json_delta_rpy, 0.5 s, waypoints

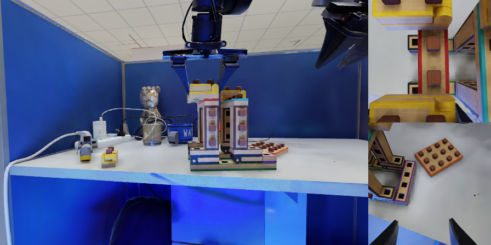R 252 -287 214, 76 14 -64, 19 -98 0, 45. L 332 -64 182, 49 0 -87, 2 -100 1, 63. Camera -54 -23 124, 100 1 -4, 1 -100 -1

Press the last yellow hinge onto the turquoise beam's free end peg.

{"right": {"position": {"x": -0.1, "y": -0.1, "z": -0.1}, "rotation": {"roll": 0.0, "pitch": 0.1, "yaw": -0.1}}, "left": {"position": {"x": -2.3, "y": 0.3, "z": -2.1}, "rotation": {"roll": 0.5, "pitch": 0.6, "yaw": 0.0}, "grip": 0.88}}
